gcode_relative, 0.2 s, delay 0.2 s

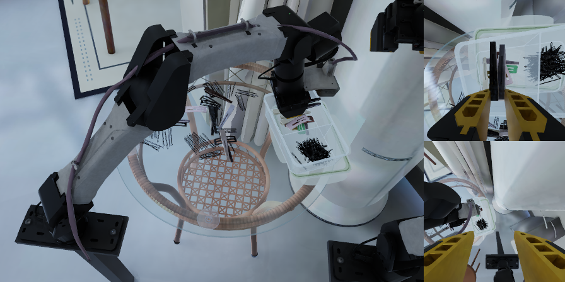R 275 -255 309, 46 -2 -89, 2 -100 3, 60. L 318 -116 76, 13 -20 -97, -96 -28 -7, 19. Camera -199 1 695, 54 7 -84, 12 -99 0

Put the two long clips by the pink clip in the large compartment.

T1 G91 G1 X0.0 Y0.0 Z0.0 A0.0 B0.0 C0.0 S60.1
T2 G91 G1 X0.6 Y0.2 Z0.2 A-0.2 B0.0 C0.0 S15.3
